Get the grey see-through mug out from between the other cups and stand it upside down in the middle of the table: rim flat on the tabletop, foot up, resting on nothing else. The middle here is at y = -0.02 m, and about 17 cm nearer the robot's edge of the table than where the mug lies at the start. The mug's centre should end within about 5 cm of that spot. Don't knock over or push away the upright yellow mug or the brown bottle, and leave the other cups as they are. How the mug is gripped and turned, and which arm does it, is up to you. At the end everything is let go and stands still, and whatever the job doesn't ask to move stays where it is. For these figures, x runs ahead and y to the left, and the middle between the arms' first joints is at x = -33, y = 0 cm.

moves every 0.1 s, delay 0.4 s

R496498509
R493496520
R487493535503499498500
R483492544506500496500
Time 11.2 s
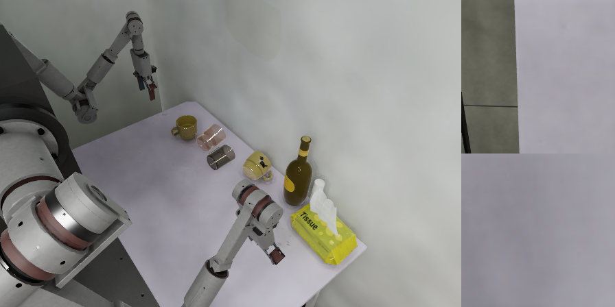C544 R523703365520597516562500421078e473690307 L414697537498600503562503422078e362676504

R477491551509500495500
R474492555510500494500
R474493556510500494500
R472493557510499494500e477504516
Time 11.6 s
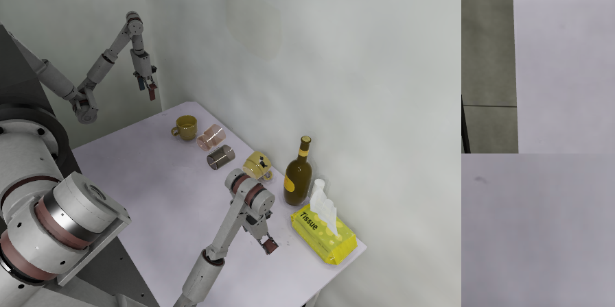C544 R517701376522596519561502420078e470690314 L414697537498600503562503422078e362676504

R472494557510499494500e477503514
R472496556510499494500
R471497556510500494500
R471498556510500494500
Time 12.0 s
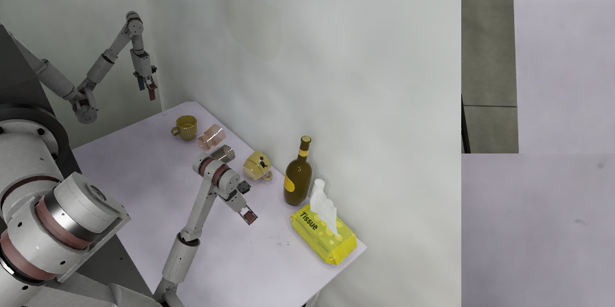C544 R508698397530590531560508420078e462692322 L414697537498600503563503422078e362676504

R472499557510500493500
R473500558510500493500
R475503557512499493500
R478505557513499492500
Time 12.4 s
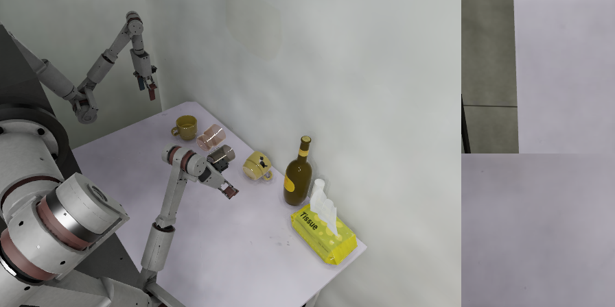C544 R496695424540579547560515422078e450694327 L414697537498600503563503422078e362676504

R485509546512500491500
R491511537512500491500
R497510523509500494500
R502509511506500496500
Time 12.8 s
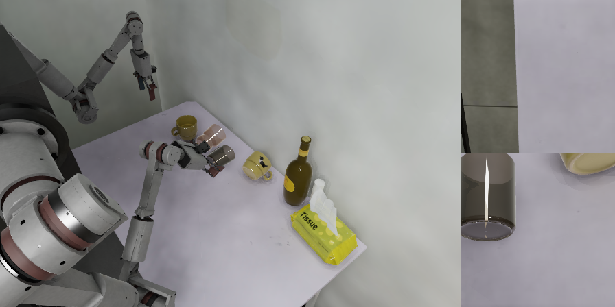C544 R487695449549564559561523425078e441694329 L414697537498600503563504422078e362676504

R502504505503500497500e507501494
R501503501e507500499
R501499502
hold
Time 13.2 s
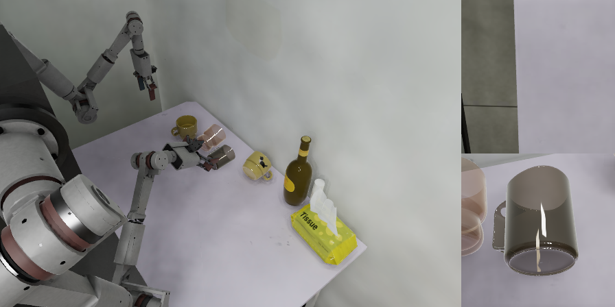C544 R485699460555549568563529428078e438695325 L414697537498600503563504422078e362676504

hold
R504505506
R507511511500498499500
R508518515
